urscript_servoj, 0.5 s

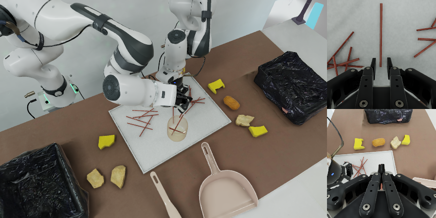R joints 14 9 18 -107 55 135 -90, 531 67 253, 3 77 -64, 100 -3 0, 2. L joints -43 -5 -1 -144 5 150 -17, 386 89 45, 15 -8 -99, -46 -89 0, 23. Camera 906 -237 961, -46 24 -85, 46 89 0
servoj([0.2489, 0.1520, 0.3198, -1.8730, 0.9607, 2.3492, -1.5734]) # right
rq_move(249) # right
servoj([-0.7467, -0.0854, -0.0244, -2.5199, 0.0798, 2.6209, -0.2949]) # left
rq_move(189) # left

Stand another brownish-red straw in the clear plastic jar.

servoj([0.2490, 0.1589, 0.3210, -1.8649, 0.9737, 2.3388, -1.5815]) # right
rq_move(255) # right
servoj([-0.7379, -0.0649, -0.0315, -2.5056, 0.0881, 2.6288, -0.2978]) # left
rq_move(190) # left
